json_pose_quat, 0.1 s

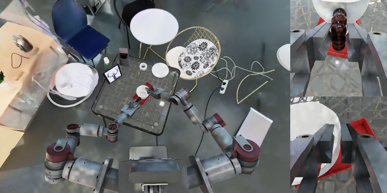R 559 -4 110, 55 48 -68, 51 -84 -17, 8. L 458 77 102, 70 -42 -58, -51 -86 0, 18. Camera 35 24 1286, 36 0 -93, -2 -100 -1
{"right": {"position": [0.559, -0.004, 0.110], "rotation": [0.181, -0.891, -0.216, -0.355], "gripper": 0.008}, "left": {"position": [0.458, 0.077, 0.102], "rotation": [0.122, 0.856, -0.237, 0.444], "gripper": 0.018}}

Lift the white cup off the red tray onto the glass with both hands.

{"right": {"position": [0.560, -0.004, 0.120], "rotation": [0.184, -0.890, -0.213, -0.360], "gripper": 0.000}, "left": {"position": [0.459, 0.077, 0.112], "rotation": [0.123, 0.853, -0.236, 0.448], "gripper": 0.000}}
